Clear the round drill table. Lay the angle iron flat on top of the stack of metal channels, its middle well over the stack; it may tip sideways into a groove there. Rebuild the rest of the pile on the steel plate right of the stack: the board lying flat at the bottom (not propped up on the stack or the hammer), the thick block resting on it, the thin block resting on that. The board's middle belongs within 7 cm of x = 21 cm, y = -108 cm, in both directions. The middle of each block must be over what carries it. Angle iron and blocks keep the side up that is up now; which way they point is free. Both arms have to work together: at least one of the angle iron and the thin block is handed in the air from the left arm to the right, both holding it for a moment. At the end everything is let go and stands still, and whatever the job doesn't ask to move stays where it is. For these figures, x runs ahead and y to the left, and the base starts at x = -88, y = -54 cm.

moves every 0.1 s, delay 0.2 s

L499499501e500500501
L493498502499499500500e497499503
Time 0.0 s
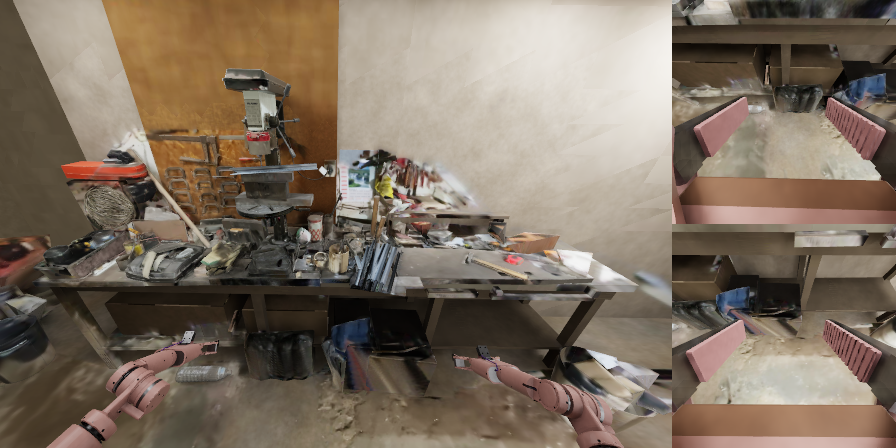C526 R619689377501570572600499499081e618629252 L392684387500568574600500500082e386628261 E500526

L490496505e495498508
L487492508499499500500e494498511
L484491510497498498500e492497516
L483487513497498497500e490495521
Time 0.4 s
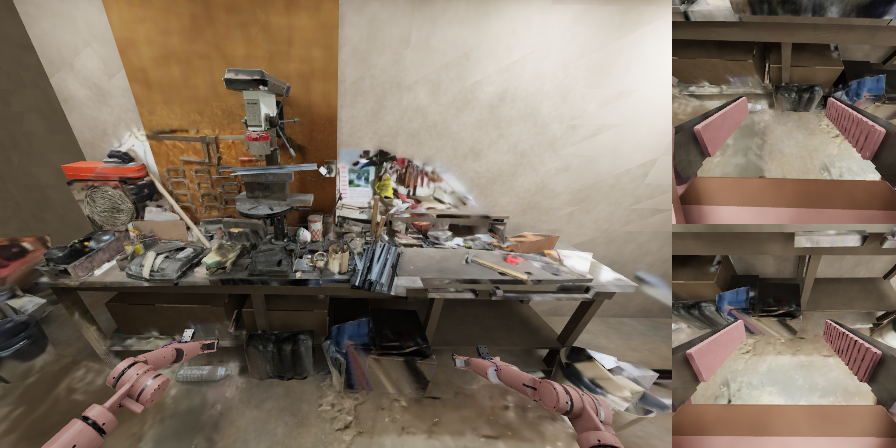C526 R619689377501570572600499499081e618629252 L390684388500570572600498502082e385628264 E500526

L484482516497499497500e489494523
L485479517497499496500e488492526
L487473518498500495500e487490527
L491467518498502494500e487488529
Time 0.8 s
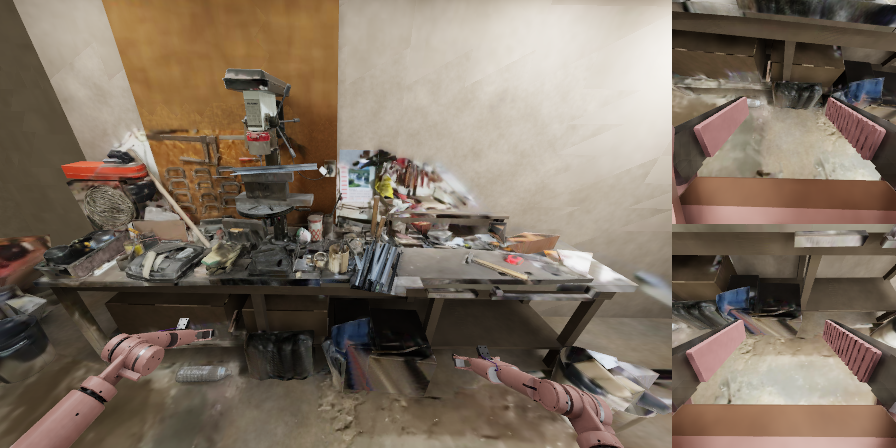C526 R619689377501570572600499499081e618629252 L385678395504574567599491504082e381625274 E500526

L496461519498503493500e486485531
L500454519499505492500e486482532
L505445518501507491500e486479532
L509438516502509490500e486477531
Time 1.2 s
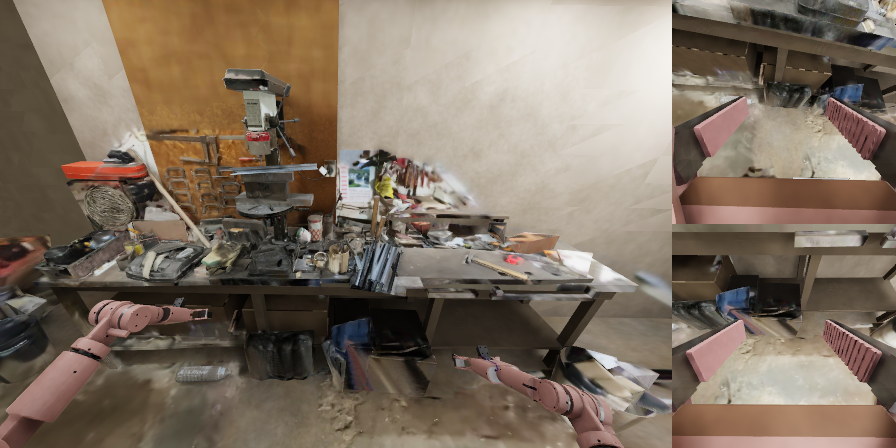C526 R619689377501570572600499499081e618629252 L385665401515576563598481500082e376620286 E500526

L514431512503512490500e485474531
L516423508506513491500e486473529
L517419502508515492500e487472525
L519414495509517492500e486469524
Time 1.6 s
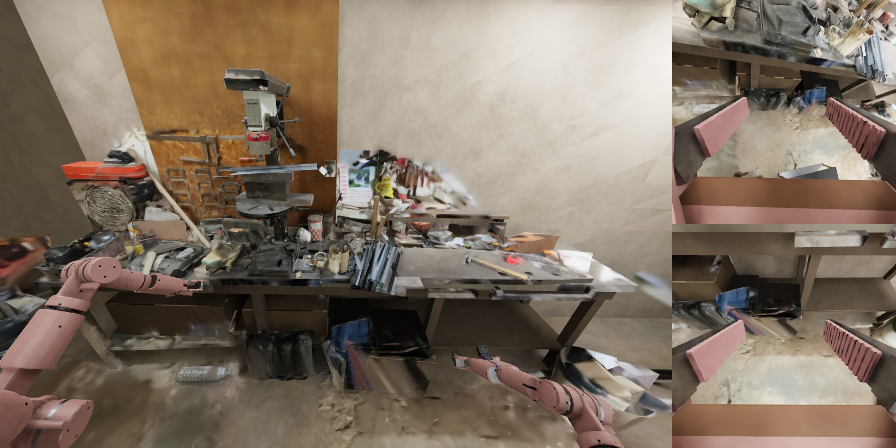C526 R619689377501570572600499499081e618629252 L392638406537571560592465483082e371610299 E500526

L518412488511518493500e486468522
L516415481513518495500e488470518
L515417474514519497500e488470516
L511422469515518499500e488470514
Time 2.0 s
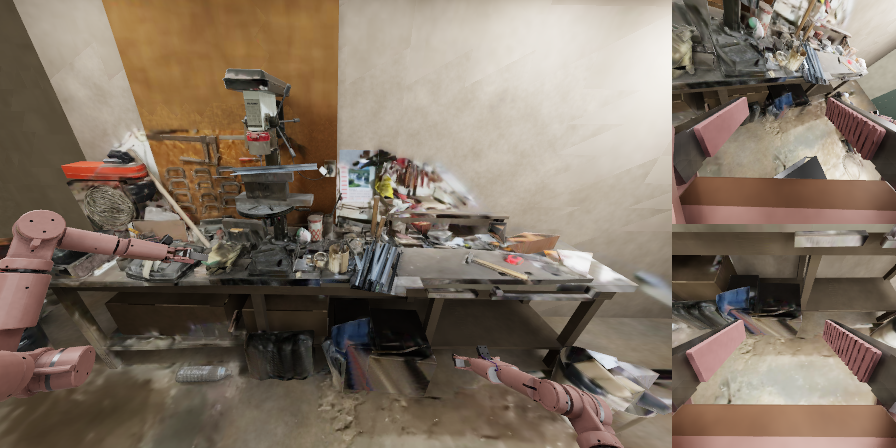C526 R619689377501570572600499499081e618629252 L402597400565554554576458450082e365596310 E500526

L508427464516518499500e489471511
L505437463516517501500e490473508
L503445462516515502500e490475506
L501453463516514502500e492479504
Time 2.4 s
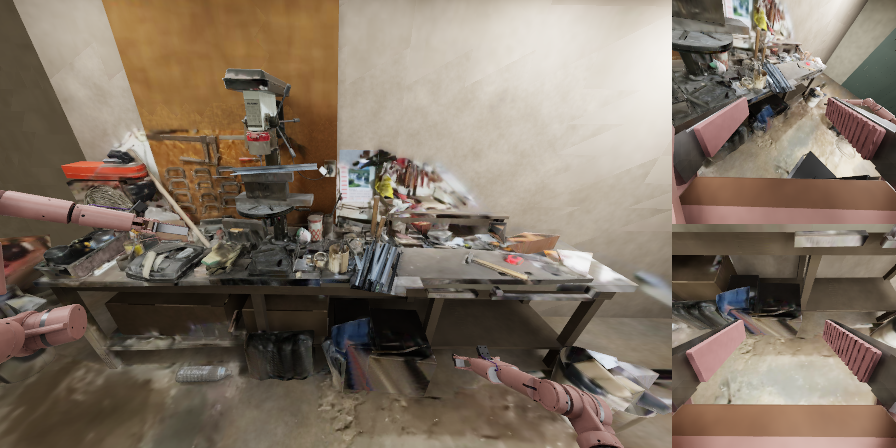C526 R619689377501570572600499499081e618629252 L407566384580541543556472422082e361583316 E500526

L498462466514512503500e493481503
L497472471512509503500e494484501
L497479477510507502500e495489500
L497486484507505502500e496491500
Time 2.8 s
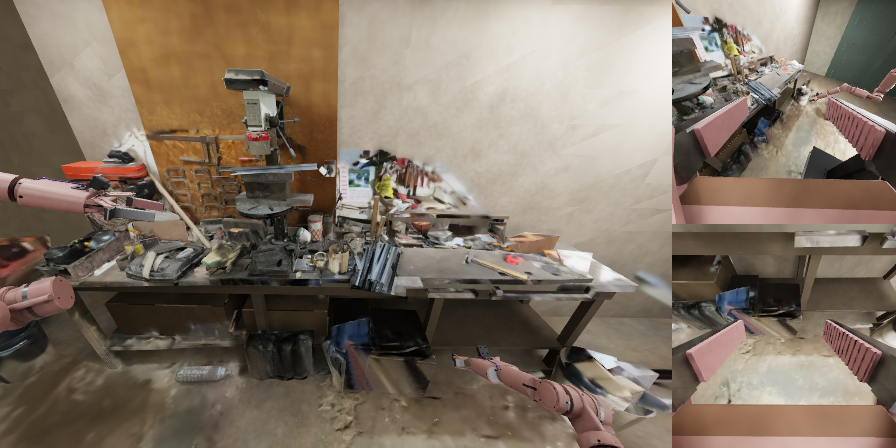C526 R619689377501570572600499499081e618629252 L407549368587535534539491408082e358575318 E500526

L498492492504502502500e498495500
L498498498e499499500
L498501501
L498501501
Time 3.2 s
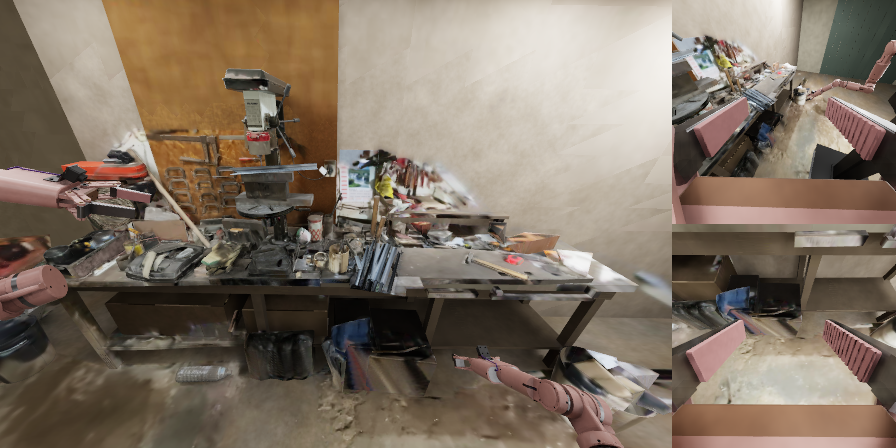C526 R619689377501570572600499499081e618629253 L407544363588534532534499406082e357572318 E500526

L498501501
L498501501
hold
R494495504501500501500e499500503
R478481515502498506500e498500512
R455460528503495512500e495499524
R435438537505493516500e492497535
R418416539507489519500e490494544
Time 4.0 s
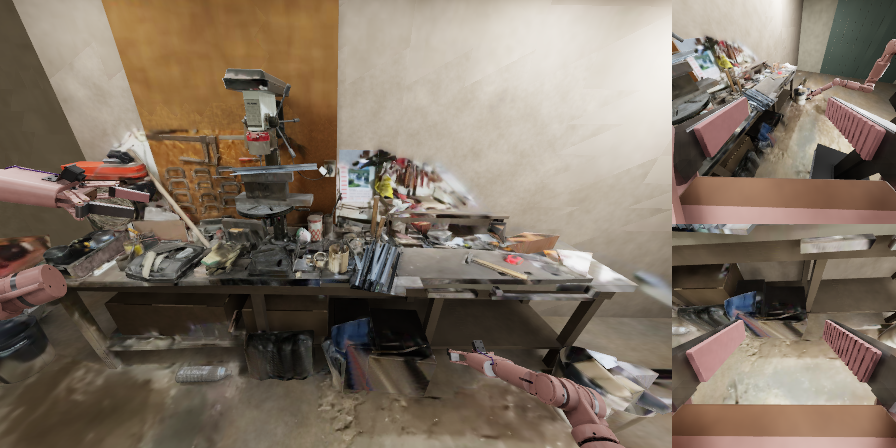C526 R611683382495568573600506501081e617629256 L407544363588534532534499406082e357572318 E500526

R404396532508484520500e488489551
R396379517508480520500e486483556
R394364497509475519500e485476559
R400359473511471515500e483469559
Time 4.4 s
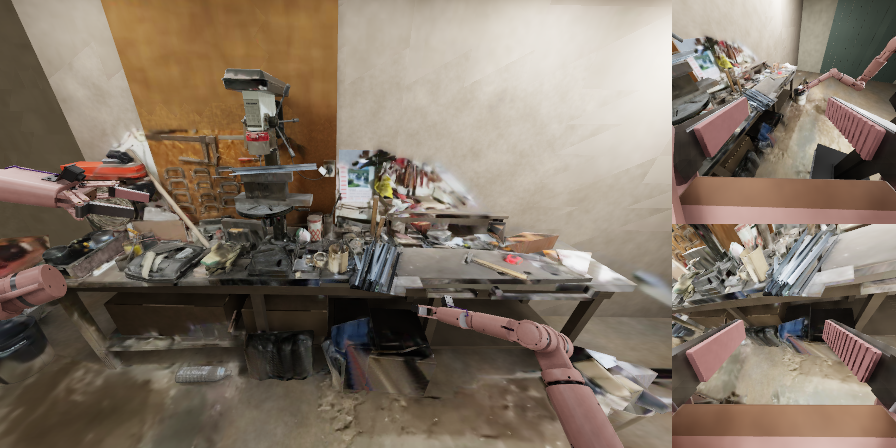C526 R568637397457552574589537527081e613623279 L407544363588534532534499406082e356572318 E500526

R409364447512469510500e483463557
R426381425512468505500e483457553
R443397410514467499500e483452549
R462421406515470494500e484449543
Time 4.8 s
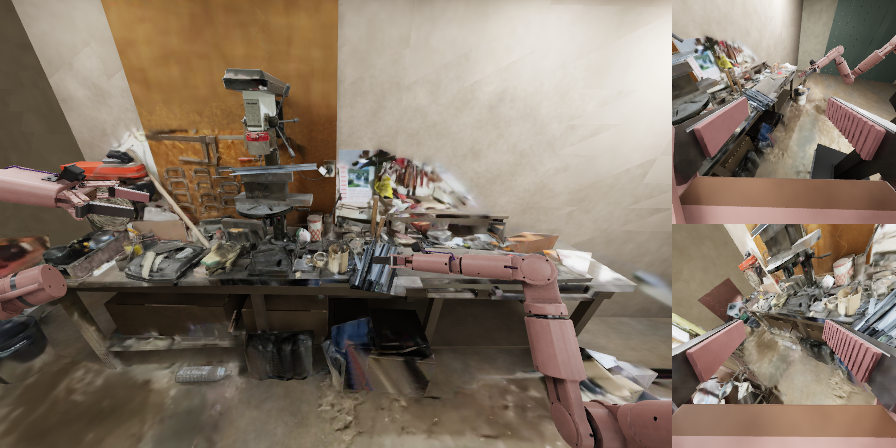C526 R531587381423533554564543564081e607611300 L407544363588534532534499406082e356572318 E500526

R480446410515474491500e487450534
R493465419516477488500e488452528
R502480436515482488500e490456521
R507491452513487489500e492464515
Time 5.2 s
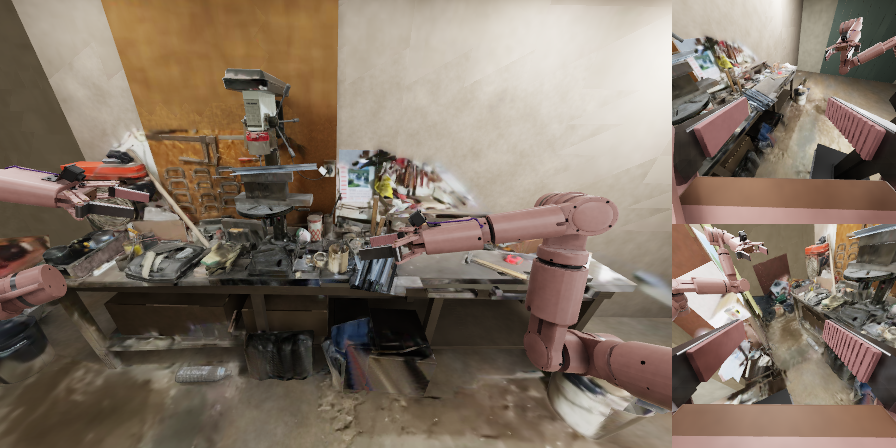C526 R516556337409537520528517594081e601589318 L407544363588534532534499406082e356572318 E500526

R508496468511492492500e495473510
R505498483506496495500e497484505
R502499494502499498500e499493502
hold
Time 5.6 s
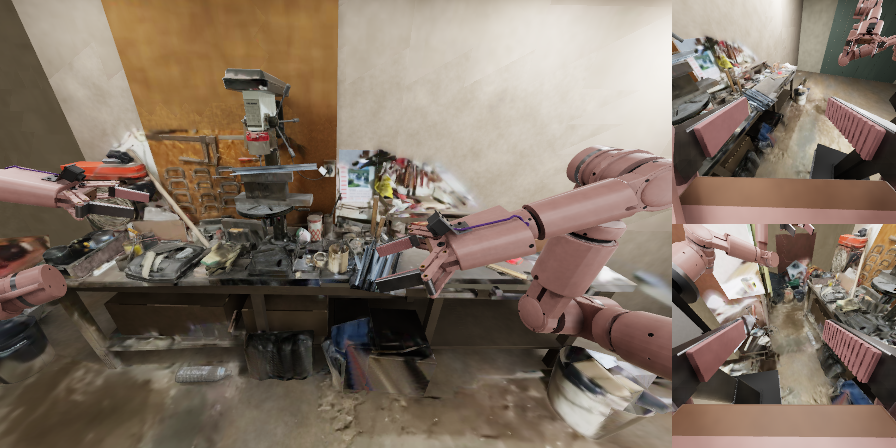C526 R518554321413546514516500599081e599577324 L407544363588534532534499406082e356572318 E500526

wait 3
B505500500
B510500500
B515500500
B518500500
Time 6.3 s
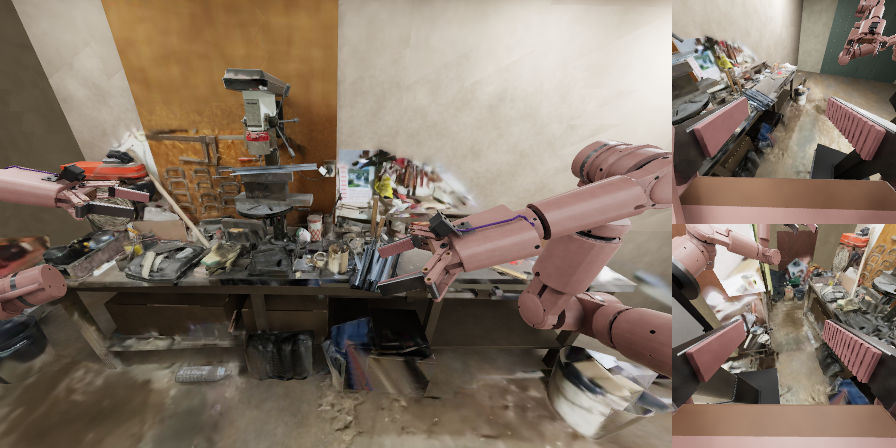C526 R518554322413547514516500599081e598576325 L407544364588534532534499406082e357572319 E500526

B519500500
B519500500
B519500500
B519500500
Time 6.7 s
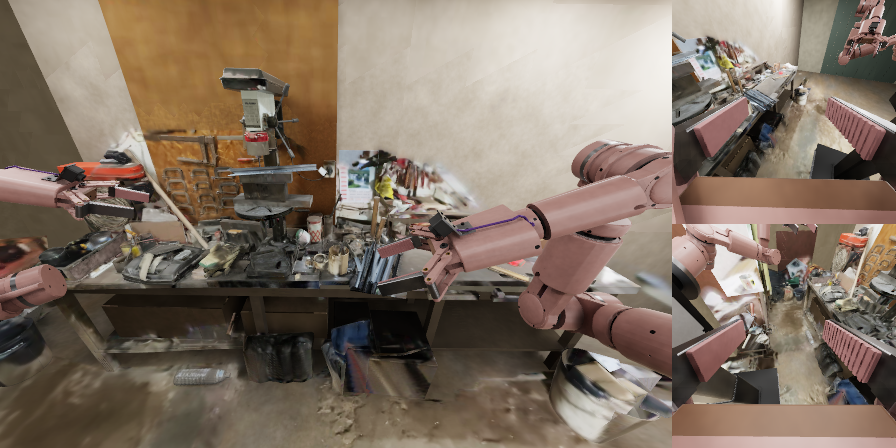C527 R515554322413547513515500599081e596577326 L404545363588534533535499406082e354572318 E500526

B519500500
B519500500
B519500500
B519500500
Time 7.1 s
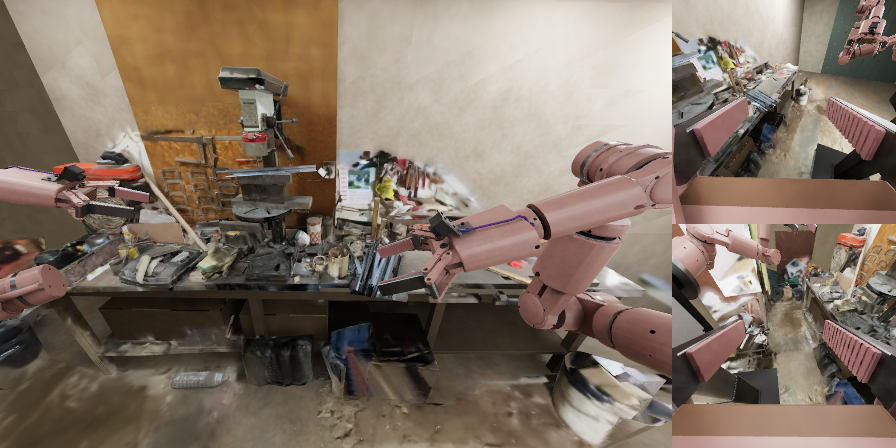C526 R516556321413547513515500599081e596578325 L404546363588534533535499406082e354573317 E500526

B519500500
B519500500
B519500500
B519500500
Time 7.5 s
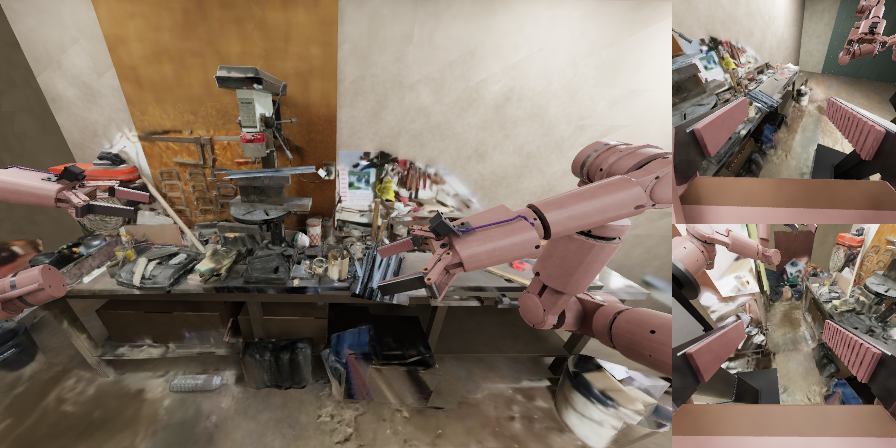C526 R516557323413547514516500599081e596579326 L405548365588534532535499406082e354575320 E500526

B519500500
B519500500
B519500500
B519500500
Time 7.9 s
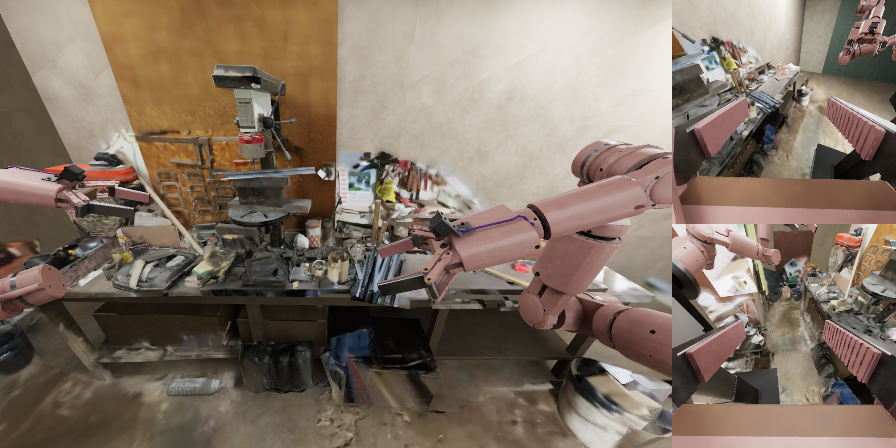C527 R515557322412547513514500599081e596579327 L403547362588534533536499407082e354575316 E500526

B519500500
B519500500
B519500501
B519500500
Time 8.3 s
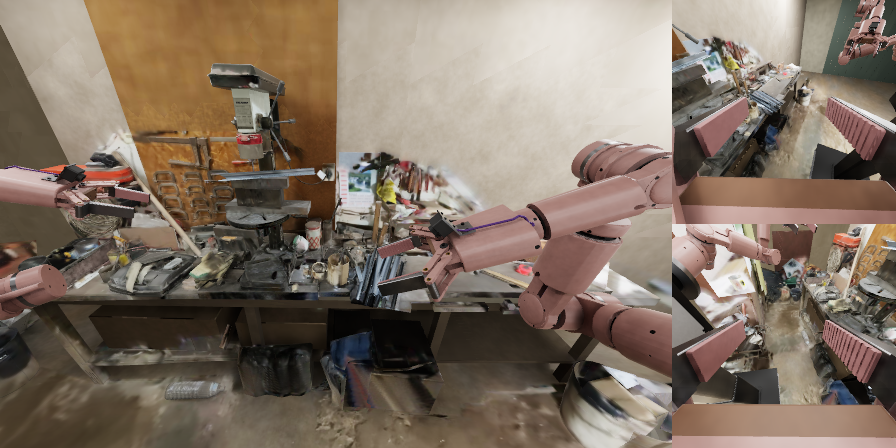C527 R512554322413547514515500599081e593576325 L401544363588534533535499406082e351572318 E500526

B519500500
B520500500
B520500500
B520500500
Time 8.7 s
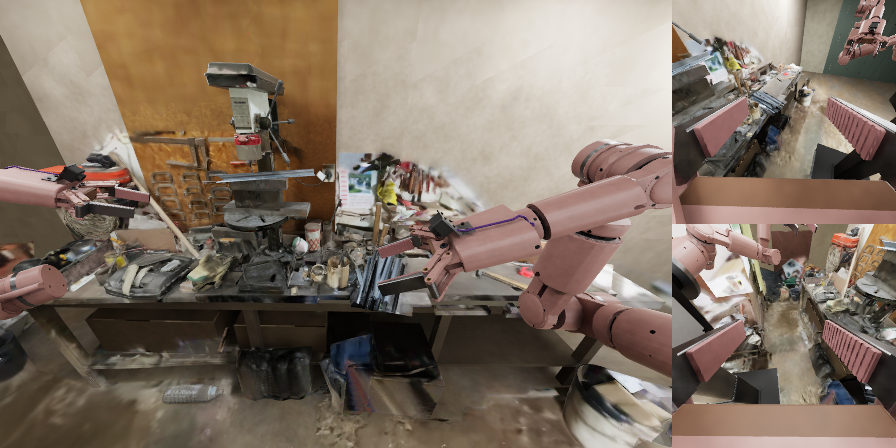C526 R517554321413547514516500599081e597576324 L405544363588534532534499406082e355572318 E500526

B519500500
B519500500
B519500500
B519500500
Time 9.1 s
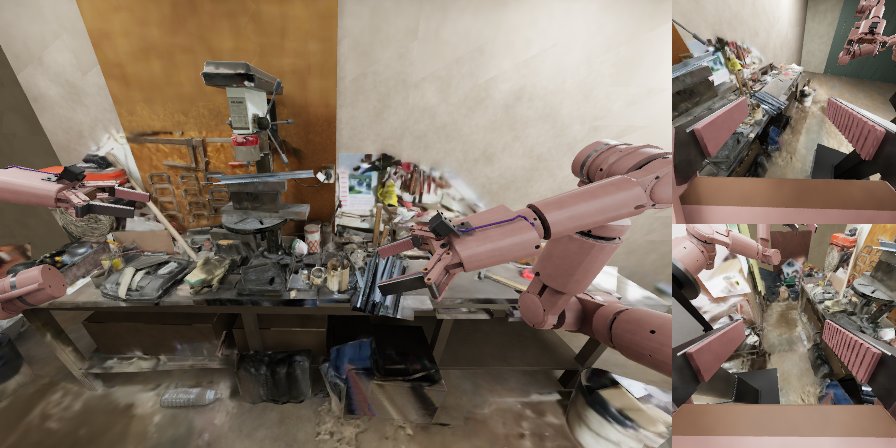C526 R512553320413547513515500599081e592575324 L400544361588534533535499407082e350571315 E500526

B519500501
B519500501
B519500500
B519500500
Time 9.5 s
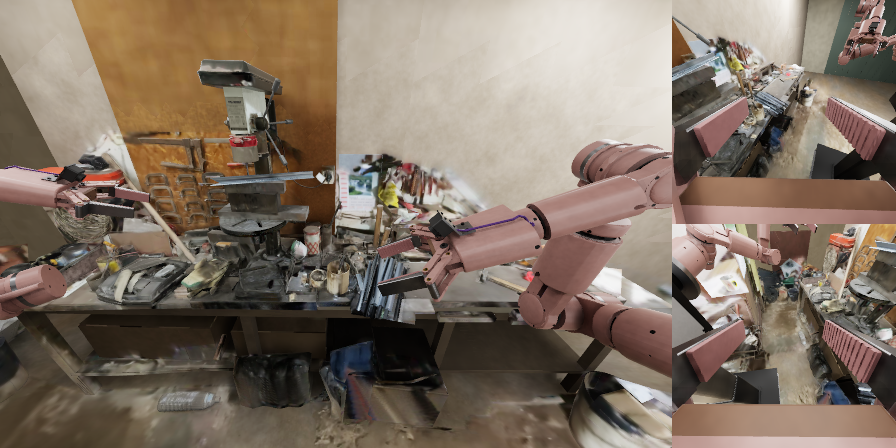C526 R517554319413547514515500599081e597576323 L406544361588534532535499406082e356572315 E500526

B519500500
B519500500
B519500500
B519500500
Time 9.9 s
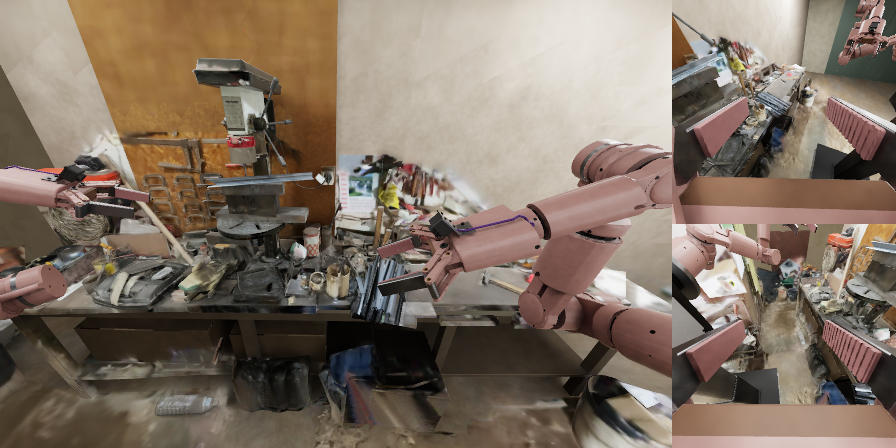C526 R515556320413547514515500599081e595578323 L403547361588534532535499406082e353574316 E500526

B519500500
B519500500
B519500500
B519500500
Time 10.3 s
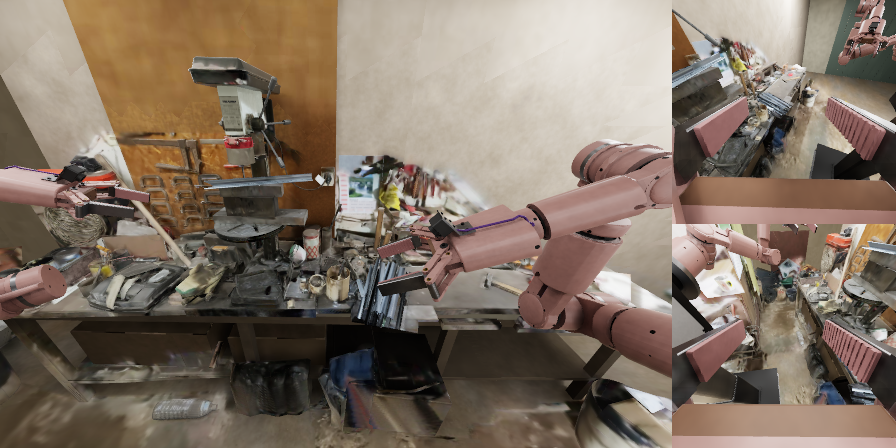C526 R516557323413547515516500599081e596579326 L405548366588534532534499406082e354575321 E500526

B519500500
B520500500
B520500500
B520500500
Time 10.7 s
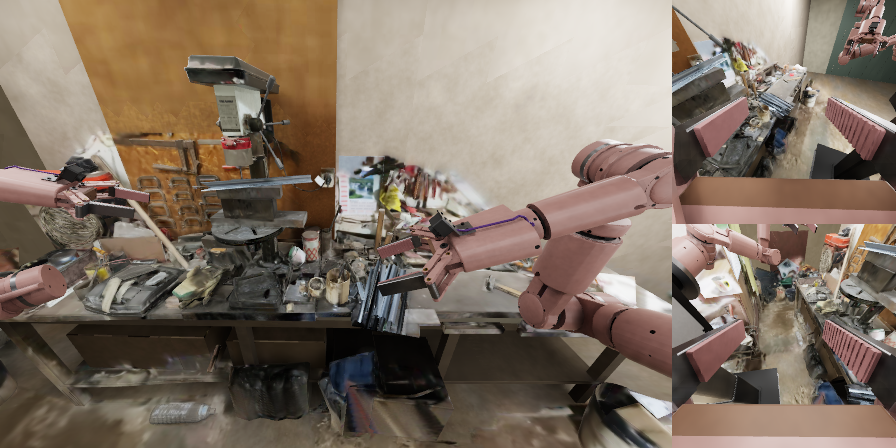C527 R513557322413547515517500599081e593579325 L402548365588534531534499406082e351575320 E500526

B519500500
B519500501
B519500501
B519500500
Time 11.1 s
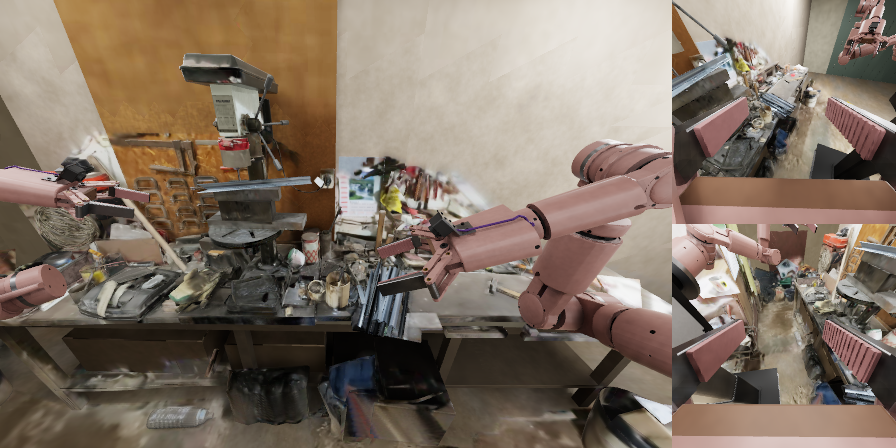C526 R514554321413547513515500599081e595576325 L402544362588534533536499407082e353572316 E500526

B519500500
B519500500
B519500500
B519500500
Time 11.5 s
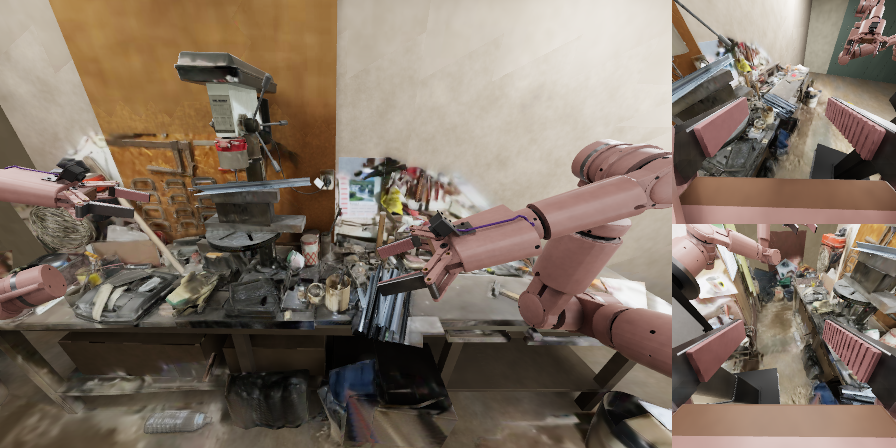C526 R512556323413547514516500599081e593578326 L401547365588534532535499406082e351574319 E500526

B519500500
B519500500
B519500500
B519500500
